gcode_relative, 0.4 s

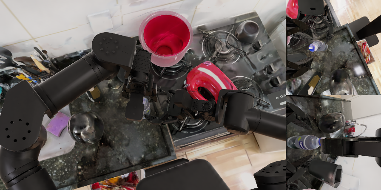R 386 -29 280, 46 75 -46, 85 -53 0, 82. L 391 -14 341, -4 3 -100, 42 91 1, 60. Camera 156 45 1170, 28 -8 -95, -28 -96 0

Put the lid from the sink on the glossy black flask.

T1 G91 G1 X-5.7 Y-8.1 Z4.9 A0.0 B0.0 C0.0 S81.6
T2 G91 G1 X0.6 Y-0.4 Z10.7 A-0.1 B0.0 C0.0 S60.4
